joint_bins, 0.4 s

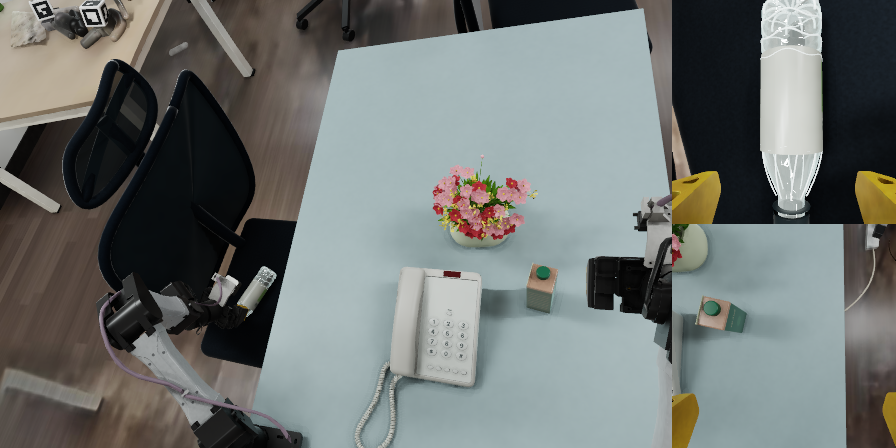R joints -12 76 98 -85 -6 -10, 269 -345 318, 47 2 -88, 1 -100 -2, 94. L joints 47 146 68 9 25 68, 343 579 -163, 53 -4 -85, -39 -90 -20, 68. Camera 3 -203 974, 43 37 -82, 18 -93 -33

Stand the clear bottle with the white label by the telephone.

128 128 128 128 128 128 255 126 158 152 133 128 129 245
